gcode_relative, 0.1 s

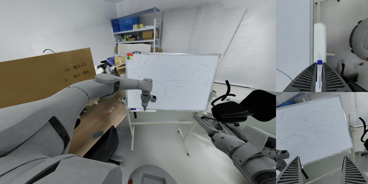R 364 -245 278, 94 3 -34, -8 -95 -30, 119. L 625 127 34, 17 11 -98, -97 -13 -19, 14. Base. Head 12 36. Camera 49 37 674, 79 20 -58, 19 -98 -8

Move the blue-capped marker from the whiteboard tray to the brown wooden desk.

T2 G91 G1 X-3.4 Y-1.5 Z12.1 A0.0 B0.0 C0.0 S9.4
